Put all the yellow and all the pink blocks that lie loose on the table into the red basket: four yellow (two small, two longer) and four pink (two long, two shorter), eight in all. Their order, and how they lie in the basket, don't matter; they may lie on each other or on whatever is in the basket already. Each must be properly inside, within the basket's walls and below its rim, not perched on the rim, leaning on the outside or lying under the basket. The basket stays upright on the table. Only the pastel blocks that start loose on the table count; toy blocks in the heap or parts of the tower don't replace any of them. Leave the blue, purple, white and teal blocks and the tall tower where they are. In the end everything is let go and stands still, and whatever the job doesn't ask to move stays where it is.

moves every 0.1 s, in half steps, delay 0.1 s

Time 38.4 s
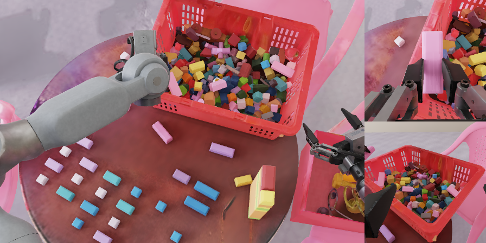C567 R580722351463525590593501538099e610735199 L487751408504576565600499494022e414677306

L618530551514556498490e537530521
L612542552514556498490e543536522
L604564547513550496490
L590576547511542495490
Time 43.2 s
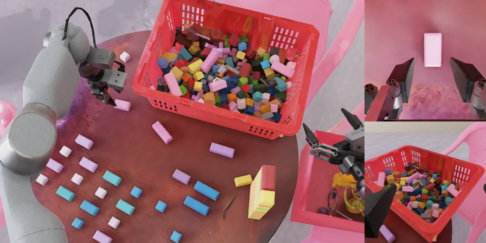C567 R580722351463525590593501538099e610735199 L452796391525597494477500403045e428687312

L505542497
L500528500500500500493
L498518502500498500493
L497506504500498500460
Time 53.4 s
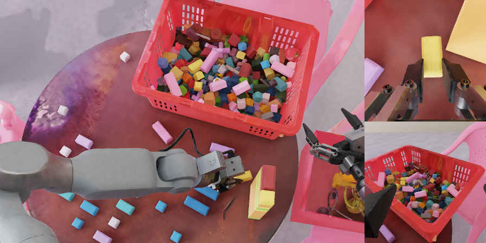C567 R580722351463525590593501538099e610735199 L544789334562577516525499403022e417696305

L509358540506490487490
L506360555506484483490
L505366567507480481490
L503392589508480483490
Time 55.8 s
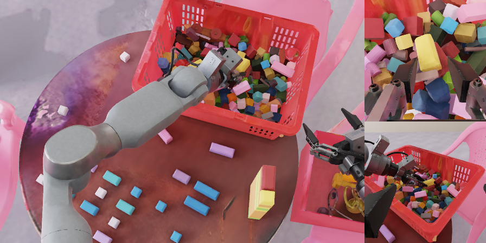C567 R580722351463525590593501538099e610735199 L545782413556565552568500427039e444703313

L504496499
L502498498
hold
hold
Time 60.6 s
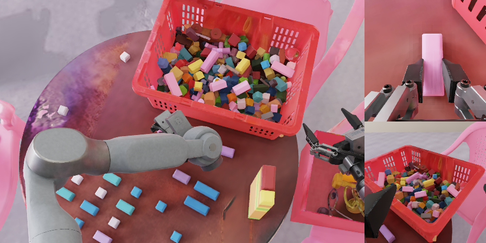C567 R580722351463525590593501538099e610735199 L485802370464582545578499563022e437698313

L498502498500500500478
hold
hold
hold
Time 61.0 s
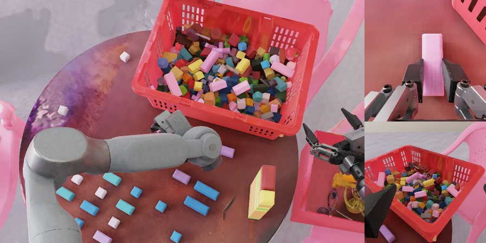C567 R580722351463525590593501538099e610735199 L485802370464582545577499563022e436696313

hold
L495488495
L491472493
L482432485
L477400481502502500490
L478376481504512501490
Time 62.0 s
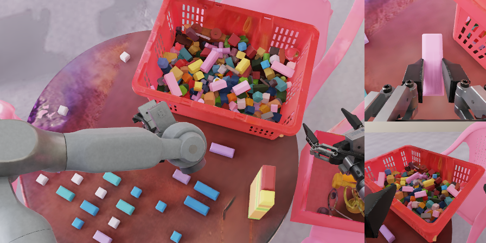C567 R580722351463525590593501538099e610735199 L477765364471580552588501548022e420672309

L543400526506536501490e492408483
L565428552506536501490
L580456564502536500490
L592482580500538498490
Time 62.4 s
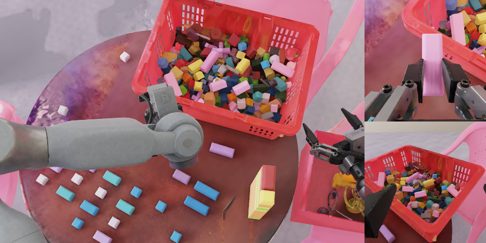C567 R580722351463525590593501538099e610735199 L490751372486579560598501522022e420661308

L595498588500540498490
L587518583498538500490
L580530576498536500490e539546524
L563560566496534499490e529568520
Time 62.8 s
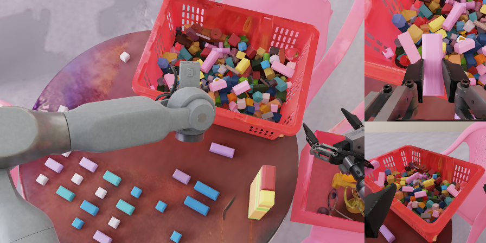C567 R580722351463525590593501538099e610735199 L509754388505580560600501491022e427665312

L555586554494532499490
L542594544496524499490
L535588541498516502490e537570513
L525572534498510502490e533570509
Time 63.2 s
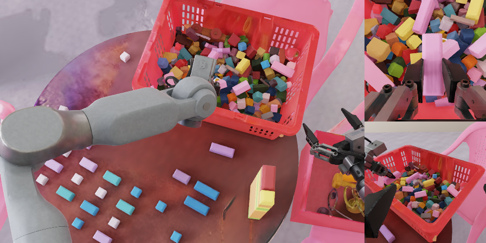C567 R580722351463525590593501538099e610735199 L519772396516581556596501471022e434677315

L525558526
L517532523
L512518516
L505506511500500498518
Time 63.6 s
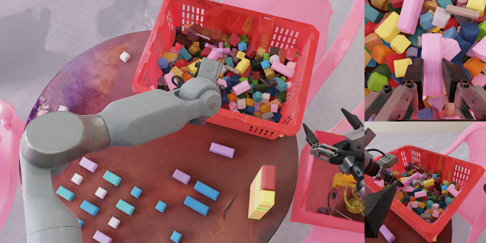C567 R580722351463525590593501538099e610735199 L523781399517582555595500470022e439686316

L501502506500500498518e496518497
L502500502500500500516e496516497
L500498502500498500505
L501494504
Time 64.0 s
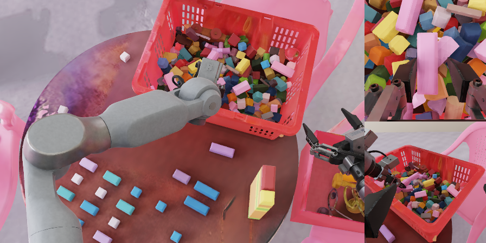C567 R580722351463525590593501538099e610735199 L523782400517582554595500470039e439688316

L504496503
L502496502
L502496502
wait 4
L498486500
L498470498
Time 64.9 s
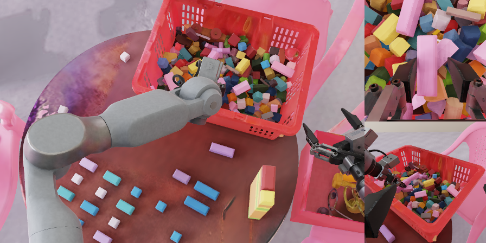C567 R580722351463525590593501538099e610735199 L523781400517582555596500470039e438686316

L494432485
L490404470
L488390454500502498520e444460484
L487396438500504498520e438466479
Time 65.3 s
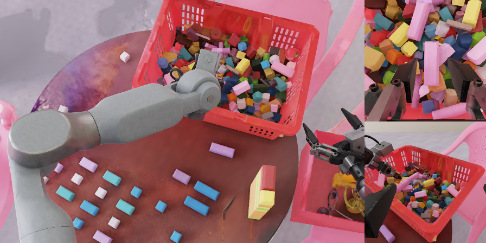C567 R580722351463525590593501538099e610735199 L520763396516582555596500472044e432680314

L487422434500504500524
L492436440500504500514
L496462455500504500509
L494474473
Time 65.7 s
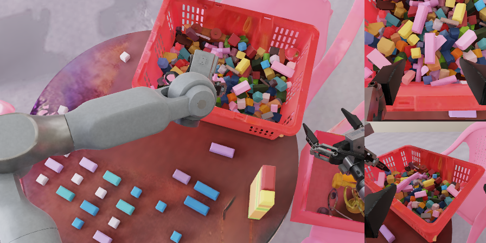C567 R580722351463525590593501538099e610735199 L517750386517582555595500470069e424674311

L498492486
L501496494
L500500498
hold
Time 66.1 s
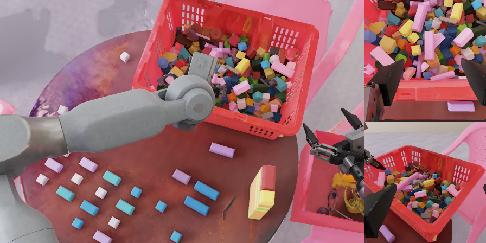C567 R580722351463525590593501538099e610735199 L517749384517582555595500470070e422673311

hold
hold
hold
hold
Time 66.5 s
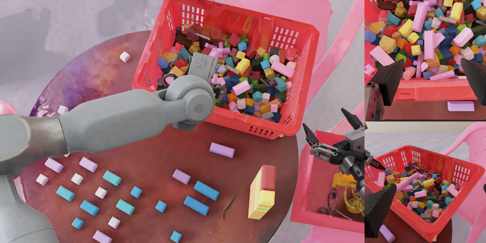C567 R580722351463525590593501538099e610735199 L517749384517582555595500470070e422673311

hold
hold
hold
hold
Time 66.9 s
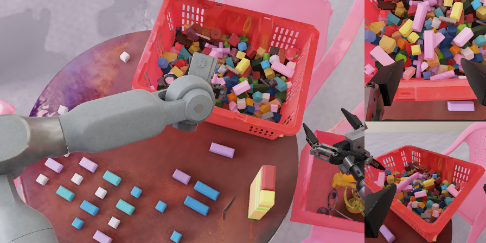C567 R580722351463525590593501538099e610735199 L517749384517582555595500470070e422673310

hold
hold
hold
hold
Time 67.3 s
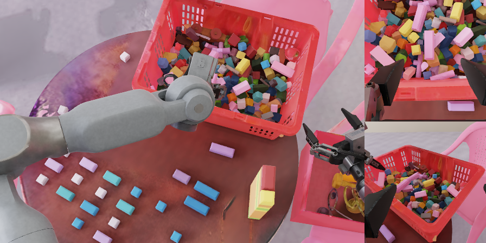C567 R580722351463525590593501538099e610735199 L517749384517582555595500470070e422673310

done
